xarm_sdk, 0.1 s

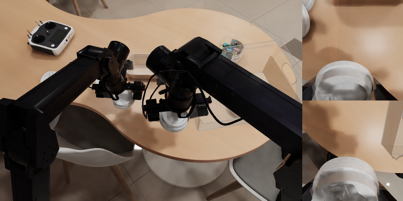R 311 -35 157, 8 6 -100, 14 -99 -5, 82. L 450 129 64, 21 -9 -97, -14 -99 6, 80. Camera 2 2 699, 56 4 -83, 1 -100 -5
right.set_servo_cartesian([311.4, -34.6, 157.4, -177.0, -4.8, 7.8])
right.set_gripper_position(792)
left.set_servo_cartesian([450.1, 129.2, 64.3, 176.3, -12.6, -7.2])
left.set_gripper_position(777)

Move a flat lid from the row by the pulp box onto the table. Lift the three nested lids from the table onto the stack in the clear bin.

right.set_servo_cartesian([313.8, -68.5, 169.3, -177.5, -4.7, 5.7])
right.set_gripper_position(641)
left.set_servo_cartesian([430.0, 102.9, 55.5, 177.5, -8.2, -7.5])
left.set_gripper_position(642)
